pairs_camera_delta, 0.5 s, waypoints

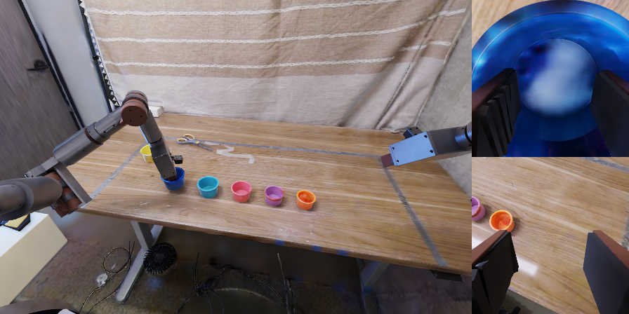R 375 5 523, -14 26 96, 98 -13 17, 42. L -216 68 771, 16 76 63, 38 54 -75, 43. Base. Head 20 36. Camera 558, 0 -81 -58

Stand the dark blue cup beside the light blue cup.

R: rotation rx=+0.0 ry=+0.0 rz=+0.1 grip=-1 | L: position x=+1 y=+10 z=+6 rotation rx=+0.0 ry=+0.3 rz=+0.1 grip=-5 | base forward=+0 left=+0 turn_left=+0.0
